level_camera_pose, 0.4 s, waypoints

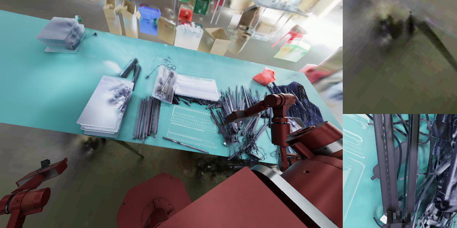R 475 618 358, -4 99 15, 98 1 21, 74. L -534 768 106, -26 79 55, 89 -2 45, 74. Base. Head -28 60. Camera 742, 11 84 53, 99 -13 0
R619654340496599515598501521074 L367692276474579555589498545074 B500500500 E500500

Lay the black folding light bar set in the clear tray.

R617678343499600500597501524064 L367692277474579555589498545074
